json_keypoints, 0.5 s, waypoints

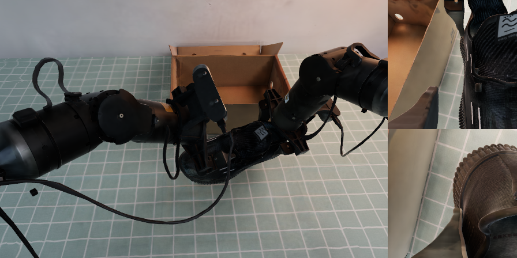R 343 -143 131, 21 10 -97, -93 -30 -23, 74. L 292 -10 218, 41 -64 -65, -91 -29 -28, 100. Camera 20 33 563, 62 0 -78, -1 -100 -1
{"right": {"points": [318.8, -154.6, 247.5, 387.2, -128.5, 141.3, 299.7, -157.1, 119.9]}, "left": {"points": [243.1, 67.6, 295.3, 237.1, -27.5, 200.7, 347.0, 8.0, 234.7]}}

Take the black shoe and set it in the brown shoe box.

{"right": {"points": [319.2, -151.7, 264.0, 373.2, -130.3, 155.7, 324.9, -146.2, 141.4]}, "left": {"points": [243.2, 66.5, 296.1, 235.9, -29.1, 202.2, 346.3, 5.8, 235.2]}}
